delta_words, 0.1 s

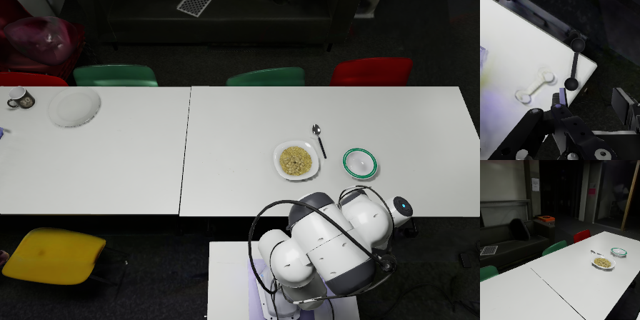R 452 1243 268, -13 99 -8, 84 16 51, 53. Camera 1364, 0 89 45, 100 0 0

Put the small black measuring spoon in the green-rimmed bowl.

R left 5 up 2 near 2 tipaway 0 open 1
